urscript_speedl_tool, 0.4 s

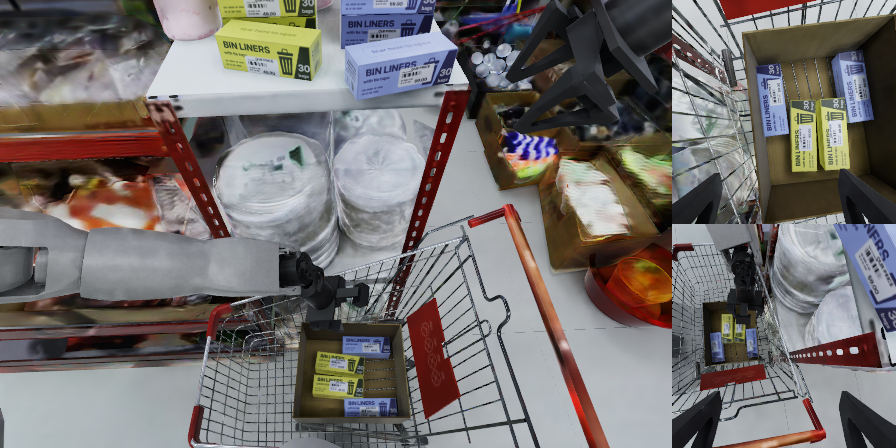R 199 202 323, -52 83 20, 14 -15 98, 74. L 6 742 299, 44 90 -6, -14 0 -99, 72. Base. Head 21 53. Camera 254, 0 80 60, 100 1 0

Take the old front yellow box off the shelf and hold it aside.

speedl(in_tool([0.125, 0.050, -0.030, -0.06, 0.01, -0.03]), a=5) # right
rq_move(46) # right
speedl(in_tool([-0.066, 0.053, 0.082, 0.01, -0.06, -0.02]), a=5) # left
rq_move(54) # left
set_base([0.000, 0.000, 0.000])
set_head([0.00, 0.00])
